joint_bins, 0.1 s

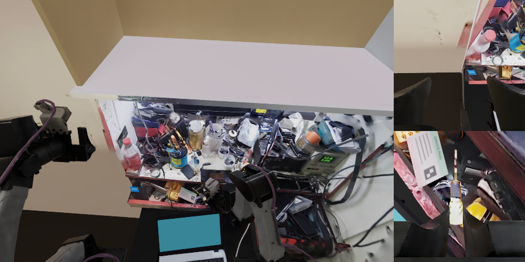R joints 27 131 25 71 -22 -14, 289 -101 -88, 50 67 -54, 79 -61 -2, 18. L joints 16 57 76 -52 14 8, 268 351 326, 84 0 -54, 0 -100 1, 87. Camera -80 -44 823, 67 2 -74, 6 -100 3

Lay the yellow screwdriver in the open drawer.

128 128 128 128 128 128 0 128 128 128 128 128 128 255
